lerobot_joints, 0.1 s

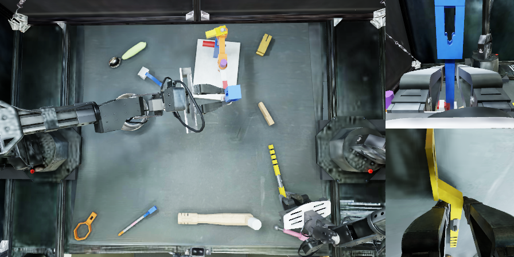R joints 57 -1 52 -34 46 -17, -144 -268 20, 26 32 -91, -20 94 27, 13. L joints 18 10 29 -163 42 171, 125 -75 237, 9 -100 2, -99 -9 -8, 11. Camera 1 -7 855, 8 2 -100, 0 -100 -2
{"right_j1.pos": 57.0, "right_j2.pos": -0.9, "right_j3.pos": 52.3, "right_j4.pos": -34.1, "right_j5.pos": 46.2, "right_j6.pos": -16.6, "right_grip.pos": 20, "left_j1.pos": 17.7, "left_j2.pos": 10.3, "left_j3.pos": 29.1, "left_j4.pos": -162.6, "left_j5.pos": 41.7, "left_j6.pos": 171.2, "left_grip.pos": 18}

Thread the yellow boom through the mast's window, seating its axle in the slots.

{"right_j1.pos": 57.0, "right_j2.pos": -4.3, "right_j3.pos": 51.2, "right_j4.pos": -32.0, "right_j5.pos": 49.8, "right_j6.pos": -19.8, "right_grip.pos": 0, "left_j1.pos": 17.7, "left_j2.pos": 10.3, "left_j3.pos": 29.1, "left_j4.pos": -162.6, "left_j5.pos": 41.7, "left_j6.pos": 171.2, "left_grip.pos": 0}
